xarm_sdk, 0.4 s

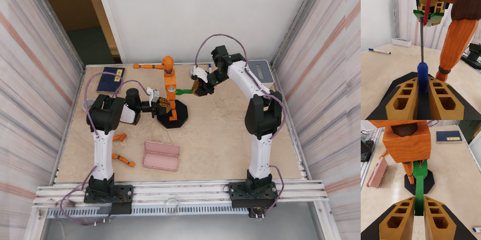R 409 -71 190, 1 72 -70, 100 -6 -5, 14. L 401 47 82, 6 -100 -4, -98 -7 20, 15. Camera -171 4 939, 50 -1 -87, -2 -100 0
right.set_servo_cartesian([408.7, -71.0, 189.7, -175.7, -45.6, 83.5])
right.set_gripper_position(125)
left.set_servo_cartesian([401.2, 46.7, 81.8, 102.3, -78.2, -8.7])
left.set_gripper_position(135)

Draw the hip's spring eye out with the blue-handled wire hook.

right.set_servo_cartesian([408.6, -71.0, 189.6, -175.7, -45.6, 83.5])
right.set_gripper_position(0)
left.set_servo_cartesian([398.7, 49.6, 62.5, 103.9, -75.3, -9.7])
left.set_gripper_position(0)
